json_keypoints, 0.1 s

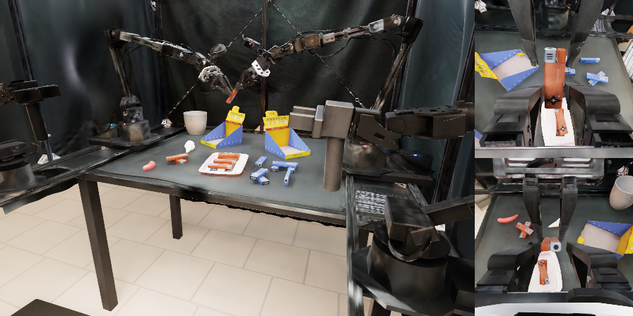R 4 -26 273, 0 82 -57, 100 0 -1, 33. L 0 8 253, -1 -82 -57, -100 -3 5, 24. Camera -979 -378 350, 89 33 -32, 35 -94 0
{"right": {"points": [4.1, -124.4, 342.2, -22.3, -25.9, 273.6, 30.6, -26.2, 273.3]}, "left": {"points": [0.5, 107.1, 321.4, -22.0, 7.6, 254.5, 21.6, 8.9, 252.1]}}

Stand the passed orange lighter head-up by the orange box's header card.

{"right": {"points": [3.0, -124.0, 342.2, -6.9, -25.9, 273.0, 13.1, -26.0, 272.8]}, "left": {"points": [1.6, 107.3, 321.1, -9.1, 8.2, 253.6, 10.9, 8.8, 252.5]}}
